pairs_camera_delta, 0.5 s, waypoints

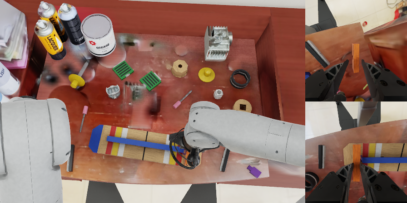R 122 157 915, 0 38 92, -99 -15 6, 18. L -368 121 932, -20 27 94, -87 -49 -4, 41. Camera 972, 0 -38 -93

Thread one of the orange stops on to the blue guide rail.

R: position x=-4 y=+2 z=+4 rotation rx=-0.1 ry=+0.0 rz=-0.1 grip=-18 | L: position x=+0 y=+0 z=+0 grip=+1
